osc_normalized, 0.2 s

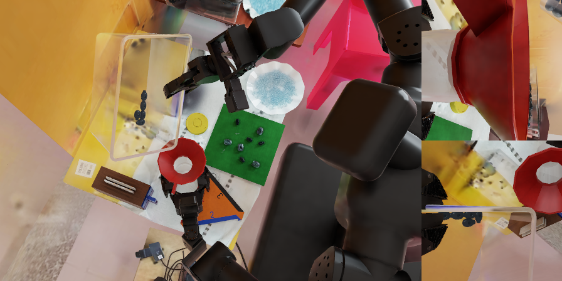R 495 -104 295, 60 33 -73, 48 58 65, 4. L 441 6 40, 45 -87 -21, -89 -46 0, 71. Camera 252 300 1317, 10 -29 -95, -95 -32 0

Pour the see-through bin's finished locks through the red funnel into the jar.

[-0.009, 0.005, -0.011, -0.036, -0.107, 0.000, 1.00, 0.000, 0.000, 0.000, 0.000, 0.000, 0.000, 0.29]
